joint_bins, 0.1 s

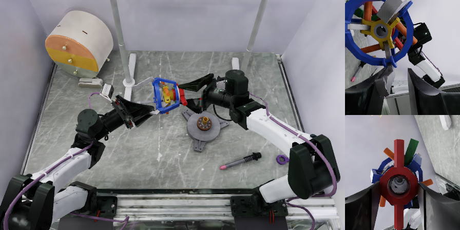R joints 23 84 53 9 -33 95, 333 -27 240, 50 81 -32, -42 -10 -90, 56. L joints -18 62 20 49 36 -84, 254 89 258, 58 -81 11, -19 -1 98, 33. Camera -175 42 954, 51 -4 -86, -1 -100 4

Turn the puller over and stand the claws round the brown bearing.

128 128 128 127 128 128 44 128 128 128 126 128 128 100
